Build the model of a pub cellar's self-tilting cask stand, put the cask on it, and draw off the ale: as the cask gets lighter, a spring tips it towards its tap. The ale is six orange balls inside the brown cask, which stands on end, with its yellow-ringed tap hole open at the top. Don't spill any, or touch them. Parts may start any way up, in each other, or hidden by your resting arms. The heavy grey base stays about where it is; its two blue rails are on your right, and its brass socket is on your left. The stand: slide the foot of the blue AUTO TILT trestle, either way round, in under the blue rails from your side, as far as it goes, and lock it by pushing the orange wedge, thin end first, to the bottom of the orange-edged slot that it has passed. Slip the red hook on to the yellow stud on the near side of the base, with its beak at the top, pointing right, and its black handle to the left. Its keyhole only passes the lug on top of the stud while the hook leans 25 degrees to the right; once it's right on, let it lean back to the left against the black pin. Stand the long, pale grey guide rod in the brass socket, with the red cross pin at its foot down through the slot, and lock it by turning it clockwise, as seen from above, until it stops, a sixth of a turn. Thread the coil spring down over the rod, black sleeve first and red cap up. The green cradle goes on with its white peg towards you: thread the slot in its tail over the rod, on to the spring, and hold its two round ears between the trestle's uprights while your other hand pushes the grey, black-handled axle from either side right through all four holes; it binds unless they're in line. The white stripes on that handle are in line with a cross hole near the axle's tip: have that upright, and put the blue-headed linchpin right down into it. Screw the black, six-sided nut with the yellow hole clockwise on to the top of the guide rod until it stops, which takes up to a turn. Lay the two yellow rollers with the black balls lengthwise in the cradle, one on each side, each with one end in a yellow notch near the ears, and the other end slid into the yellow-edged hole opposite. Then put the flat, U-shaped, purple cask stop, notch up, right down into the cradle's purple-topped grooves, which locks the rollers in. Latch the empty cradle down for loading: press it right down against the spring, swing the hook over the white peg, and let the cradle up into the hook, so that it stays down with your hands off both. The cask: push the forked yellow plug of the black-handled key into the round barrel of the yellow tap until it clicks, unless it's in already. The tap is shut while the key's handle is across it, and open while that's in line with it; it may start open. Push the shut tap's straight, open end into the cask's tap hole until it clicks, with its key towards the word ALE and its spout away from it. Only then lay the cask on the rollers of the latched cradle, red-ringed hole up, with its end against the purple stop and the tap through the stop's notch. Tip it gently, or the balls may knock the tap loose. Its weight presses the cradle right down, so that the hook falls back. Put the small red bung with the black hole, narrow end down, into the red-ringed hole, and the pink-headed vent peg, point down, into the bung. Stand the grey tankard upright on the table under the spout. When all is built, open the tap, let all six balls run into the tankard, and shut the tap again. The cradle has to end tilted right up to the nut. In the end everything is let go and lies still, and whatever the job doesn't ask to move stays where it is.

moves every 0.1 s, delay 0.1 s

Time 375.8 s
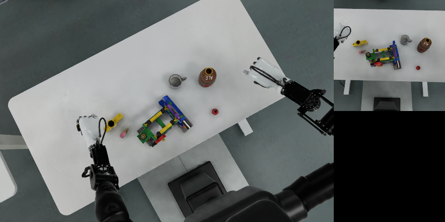C583 R584788320465592485426482565035e660730252 L424830275491598517489482598041e461740202

L508482491513487462490
L511484491514489463490
L514484495516491463490
L516487499515490463490
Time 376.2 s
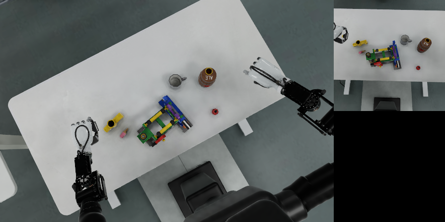C583 R584788320465592485426482565035e660730252 L430822273539583539461477589041e450740187

L515489502515489464490
L517494504513489464490
L515499503510488464490
L512505504507490470490
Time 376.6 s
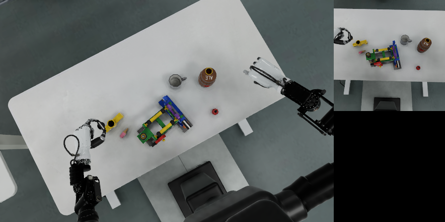C583 R584788320465592485426482565035e660730252 L436818274566543562436488576041e447750179

L511511504505493476490
L508516503503497488490
L505519502501499497490
L503510502e503514499
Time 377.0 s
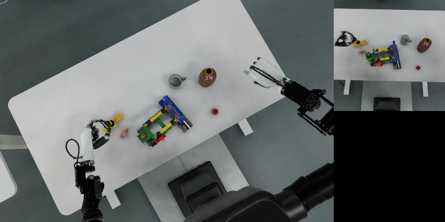C583 R584788320465592485426482565035e660730252 L440824275569520570428502570041e449759179

L502503502e501507497
hold
hold
hold
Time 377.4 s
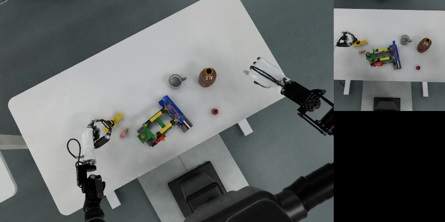C583 R584788320465592485426482565036e660730252 L440825276569520570428502570041e449762179

hold
L501505501499501499490
L501511502
L501508502
L501503500
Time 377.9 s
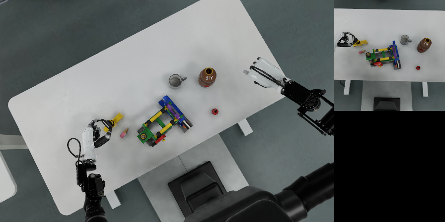C583 R584788320465592485426483565036e660730252 L440827276569520569429503570041e450763180

hold
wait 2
L500500501
L500502501
L501504501
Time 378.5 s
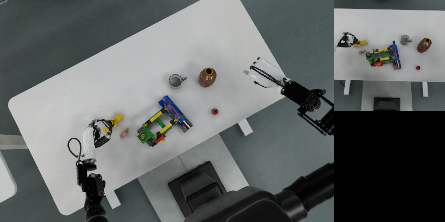C583 R584788320465592485426483565036e660730252 L440828276569520569429503570041e451764180

L501504500
L501503500
L500503501500500499490
L501504501e503509498
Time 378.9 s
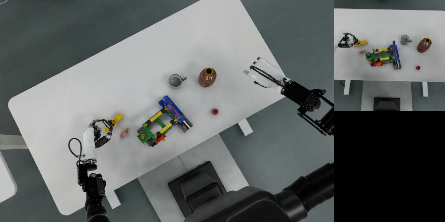C583 R584788320465592485426483565036e660730252 L440829276569520569429503570041e451766181

L501505501e503510497
L500507501
L501508501
L502505501
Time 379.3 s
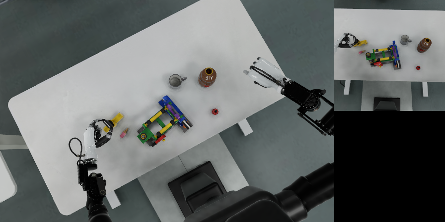C583 R584788320465592485426483565036e660730252 L440831276569519569429503570041e452769181

L502504501
L501504501
L501505501
L501504501
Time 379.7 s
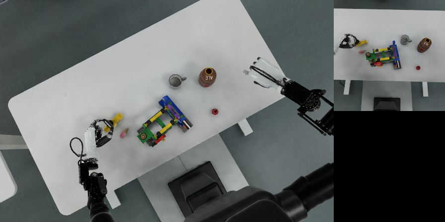C583 R584788320465592485426483565036e660730252 L440833276569519569429503570041e453771181

L501502501
Le501505497
Le501504497
hold
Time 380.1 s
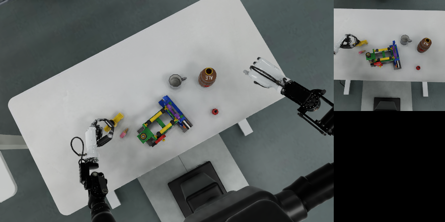C583 R584788320465592485426483565036e660730252 L441834277570519569429503571041e454772181

hold
L500501501
L500503501
L502504500
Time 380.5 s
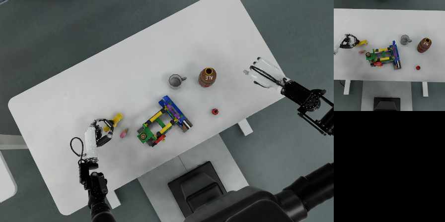C583 R584788320465592485426483565036e660730252 L440835277569519569429503570041e455773182

L502504500
L502505500
L502505500
L502505500
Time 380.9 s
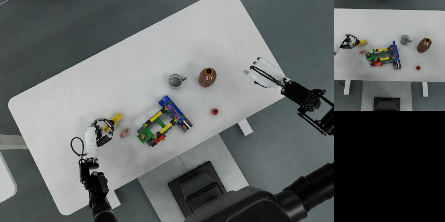C583 R584788320465592485426483565036e660730252 L440836277569519569429503570041e455774182

L502505500
L502505500
L502506500
L503505499
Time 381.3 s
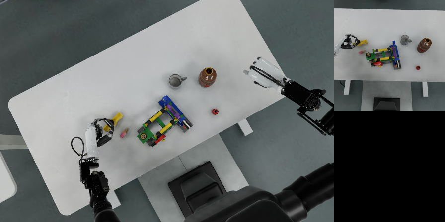C583 R584788320465592485426483565036e660730252 L440836278569519570429502570041e457775183

L503505498e502506496
L502505498e501506496
L501505497
L501505497
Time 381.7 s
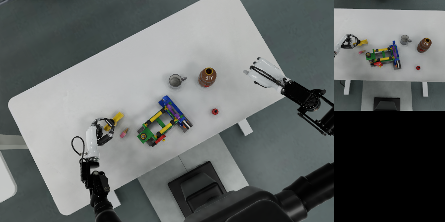C583 R584788320465592485426483565036e660730252 L441836278569518570429502570041e457776182

L500500500500500500490
hold
hold
hold
L500493500
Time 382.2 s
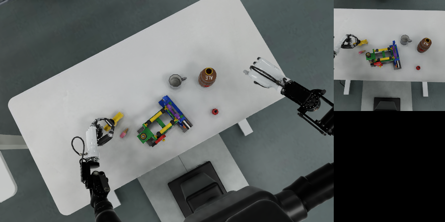C583 R584788320465592485426483565036e660730252 L441836278569518570429502570041e457776182

L500485500
L499475500
L498470501
L498474501
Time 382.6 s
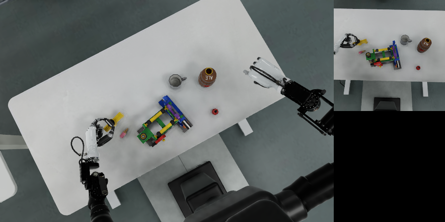C583 R584788320465592485426483565036e660730252 L442831277570519569429504570041e453771179

L498479501
L498487501
L498492502
L499496502
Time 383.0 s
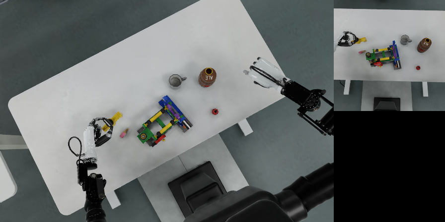C583 R584788320465592485426483565036e660730252 L441825277569519569429503570041e450766176

L500496502
L500496502
L500498501
hold
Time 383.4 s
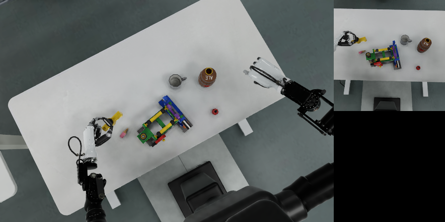C583 R584788320465592485426483565036e660730252 L441824278569518570429503570041e450766176

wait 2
L510493499502500502490
L520487499504500503490
L538477498507500503490
L549470497509500505490
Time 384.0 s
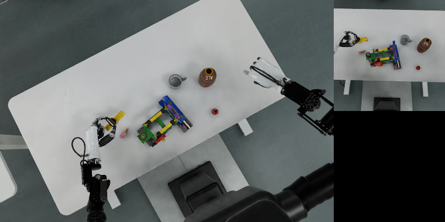C583 R584788320465592485426483565036e660730252 L449819278568517572428495569041e448764173

L557467496510501506490
L557466496510501506490
R489500496498498504500 L559467496510501505490
R478500492496497509500 L559467496511501506490
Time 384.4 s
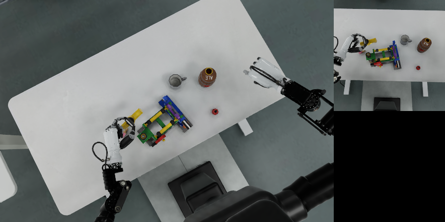C583 R583788320464592484426482564036e660731253 L469806277567514573430479568041e448763169

R461500486492494515500 L557468496511499504490
R449501481488492519500 L558465496511498504490e530557486
R442502478487491522500 L556464496511499503490e530547497
R439502477487491523500 L552468496510499503490e527535506
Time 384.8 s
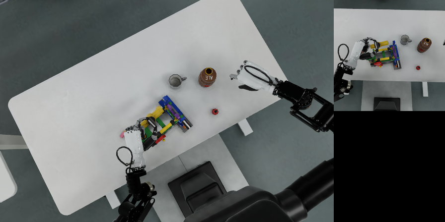C583 R566787314445578469426472561036e656734258 L492793276565510575433461564041e455780163

R439504476487491522500 L537479498506500502490
R438504475487491523500 L525487499504501500490
R437504475486491523500 L513494499e514515497
R438505474486490522500 L506498499e515515492
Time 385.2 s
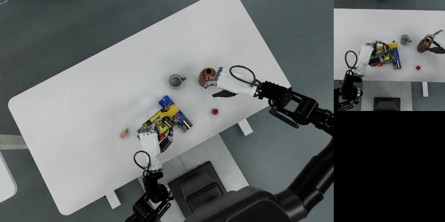C583 R542787305428548450431458559036e647744268 L505784275565506576434453559041e462789166

R446506475489492517500
R455508476492495512500e468524513
R469505480496497506500e478512508 L503499500e512511494
R478501484 L503499500e516514492
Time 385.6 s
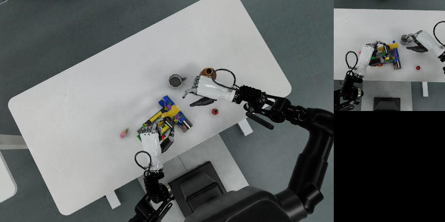C583 R522790296425524438436452560036e635756274 L505784275565506576434454560041e465793164

R489499491
R495499495
R498499500
R499499500
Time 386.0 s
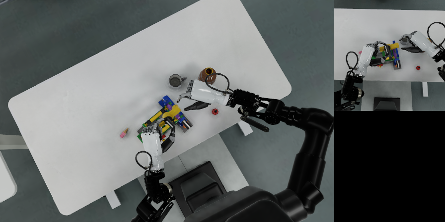C583 R518790293425523438435452559036e632758275 L506784275565505576434454559041e468795162

hold
hold
hold
hold
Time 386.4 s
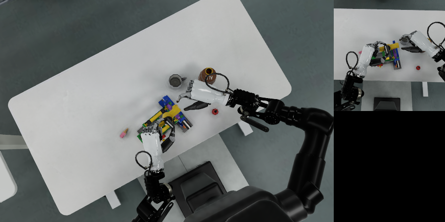C583 R518790293425523438435451559036e632758275 L506784275565505576434454560041e469796162

R495501495
R490502490
R488502488
R489502490
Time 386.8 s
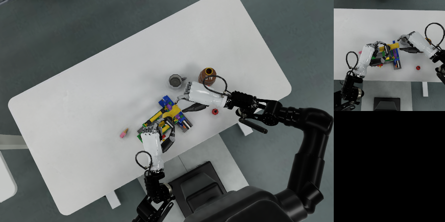C583 R516791291425524438435451559036e630758276 L506784275565505576434454560041e469796162

R493502494499500501461
R497500497499500501461
R500501499499500500481
R500501499499500500481
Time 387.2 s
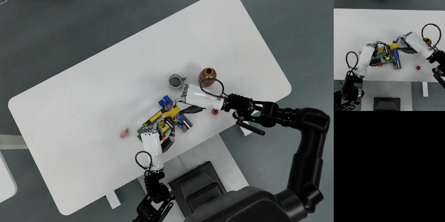C583 R514791289425523438436451559024e629759276 L506784275565505576434454559041e469796162

R500501499500500500481
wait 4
L500500500500500500521
L500500500500500500521
L500500500500500500516
L499500500500500500505
hold
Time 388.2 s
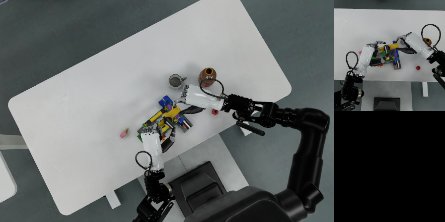C583 R514791289425523438436451559024e629759276 L506784275565505576434454560051e469796162

hold
hold
L494500494
L489500489
L481500480e499498470
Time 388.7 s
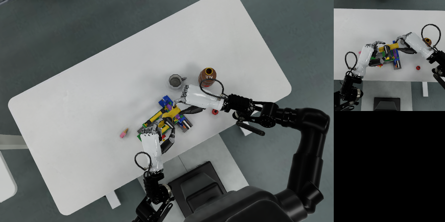C583 R514791289425523438436451559024e629759276 L505784274565505576434454560051e468795159

L476499473e500496460
L477501476
L482501482
L491501490e503498485
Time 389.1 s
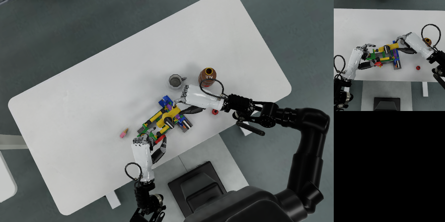C583 R514791289425523438436451559024e629759276 L497783264565505576434454560051e467793148

L497501497e506503493
hold
hold
hold
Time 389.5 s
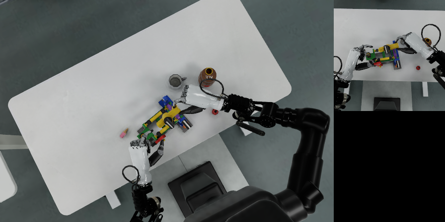C583 R514791289425523438436451559024e629758276 L495783263565505576434454560051e466791144

hold
R510499510507499495490 L487501494496501505500
R519498521514498491490 L474502489491503510500
R533492540526497486490 L453503481485504518500
R543491550534495481490 L439504476481506524500
R548486558538496481490 L431503473479506527500
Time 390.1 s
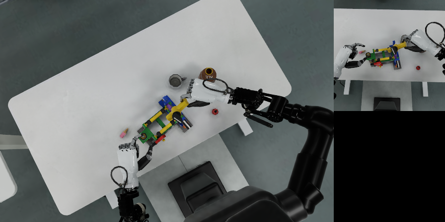C583 R524792298436552444424450541024e633751276 L482785257567529569446455571051e458777138

R548486558539496481490 L429505472478505527500
R548487557538496480490 L429504472478505527500
R547486556537496480490 L428504473478505526500
R538491545530497485490 L433501476481505524500
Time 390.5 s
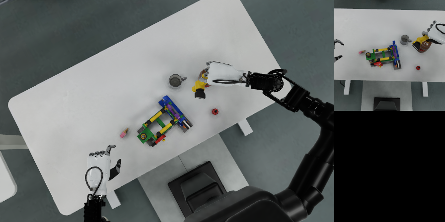C583 R544790321462590481408462507024e638740273 L455788245554571545470466589051e450747132

R530497535523497488490 L439500478483505522500
R516508518512499494490 L456500484487503516500
R503514506503500500490 L470497491493501510500
R500513499 L487499497497501504500
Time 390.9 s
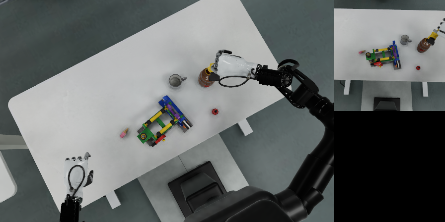C583 R554791333475597507403475495024e640737272 L433789236533591523484481597051e449741134

R500506499 L496499500
hold
hold
hold
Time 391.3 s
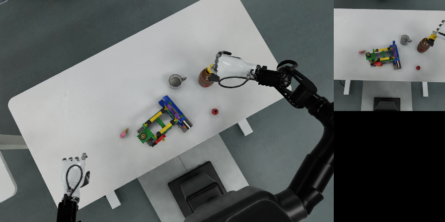C583 R554793333475597506403475495024e639738273 L431789236531592522485482597051e449742134

hold
R495501501499501495490
R491502502497502490490
R485500502497501488490
R483500503496501487490
R485501502497500490490
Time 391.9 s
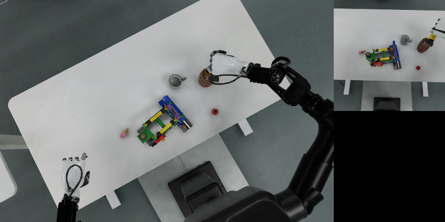C583 R552796334491600502400491499024e633736275 L431789236531592522485482597051e449742135

R487501501499500494490
R494502500
R497500499
hold
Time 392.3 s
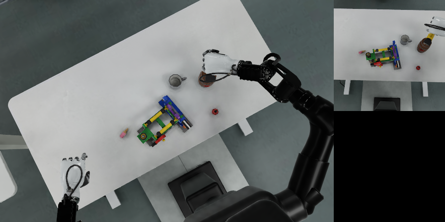C583 R548796334498600500400498500024e627736277 L431789236531592522485482597051e449742135

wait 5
R500500501
R500502501
R500503500
R500502500
R501503499
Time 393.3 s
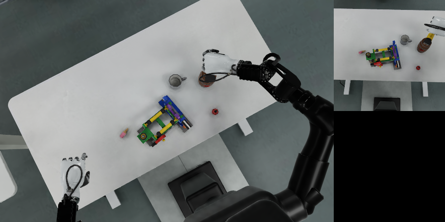C583 R548796335498600500400498500024e627736278 L431789236531592522485482597051e449742135

R500504499
R500504500e497495500
R500503500e497494500
R498497501
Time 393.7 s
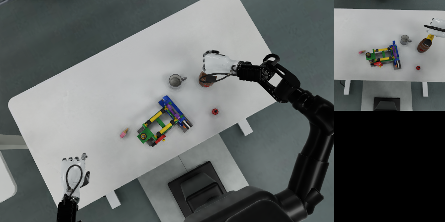C583 R548798334499600500400499500024e626735278 L431789236531592522485482597051e449742135

R498500500
R500502500
R500502500
R500503499
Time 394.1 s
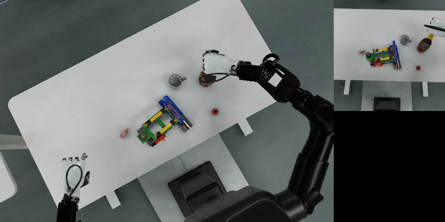C583 R548798335499600500400499500024e626734278 L431789236531592522485482597051e449742135

R500504500
R500504499
R500504500
R500504499
